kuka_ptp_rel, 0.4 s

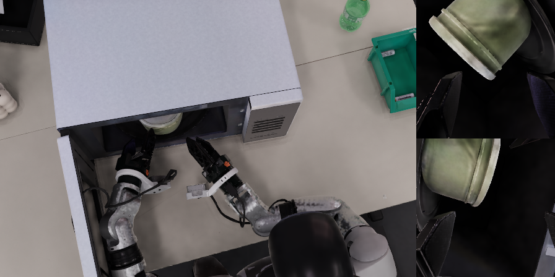R joints -51 -2 79 9 -80 58 18, 331 124 152, 88 47 10, -25 26 93, 81. L joints -18 49 17 0 81 -45 -12, 366 237 141, 91 -30 -29, 0 70 -71, 59. Camera 3 161 1270, 28 -6 -96, -20 -98 0

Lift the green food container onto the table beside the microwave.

R: PTP_REL {A1 -1.15, A2 0.34, A3 -2.28, A4 2.57, A5 2.77, A6 -2.31, A7 -2.57}
R: GRIP(81.3)
L: PTP_REL {A1 -3.69, A2 0.37, A3 -1.92, A4 3.87, A5 1.33, A6 -0.51, A7 1.29}
L: GRIP(60.0)
